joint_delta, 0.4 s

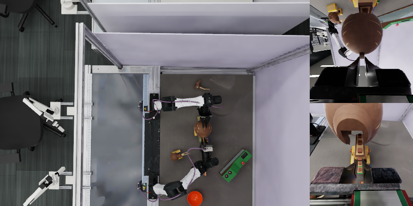R joints 32 117 77 10 -58 -28, 362 72 117, -7 96 -26, 100 7 1, 13. L joints 6 105 98 -87 57 -85, 346 181 257, 4 -84 -54, 100 5 -1, 13. Camera 56 289 2009, -3 2 -100, 100 1 -3

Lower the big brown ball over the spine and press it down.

R500500500500500500487 L509508490522526500487
